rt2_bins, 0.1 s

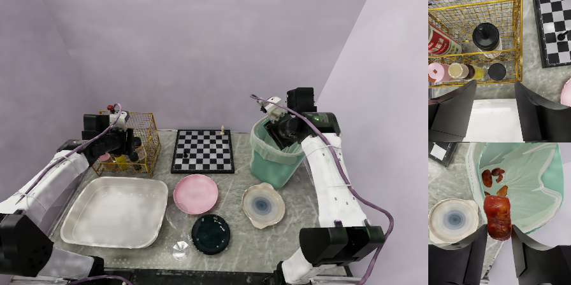R 390 -303 331, 70 3 -72, 46 -78 41, 35. L 422 295 234, 81 -2 -59, -8 -99 -8, 57. Camera -99 -64 803, 70 0 -71, 3 -100 2

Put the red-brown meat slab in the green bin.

0 133 124 127 130 126 127 255 128 128 128 128 128 128 84
